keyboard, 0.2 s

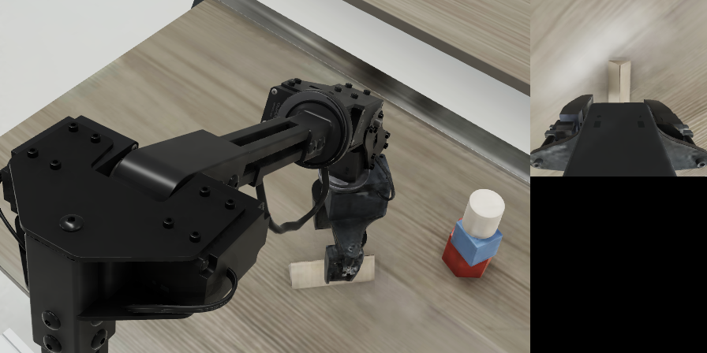R 59 549 388, 0 100 0, 13 0 -99, 47. Camera 595, 0 76 65, 100 0 0

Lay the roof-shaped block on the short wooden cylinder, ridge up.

> s1
